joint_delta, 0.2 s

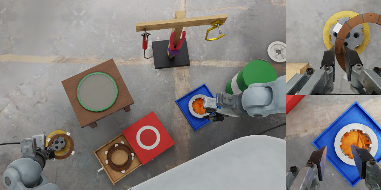R joints -18 15 -84 107 44 -13 3, 207 -278 108, 18 29 -94, 85 -53 0, 39. L joints 78 -84 -50 -96 43 43 55, 330 348 83, 32 -5 -94, -31 -95 -6, 13. Camera 123 30 1200, 22 -10 -97, -40 -92 0

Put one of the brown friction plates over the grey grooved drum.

R500500500500500500500501 L475491480522504500498487
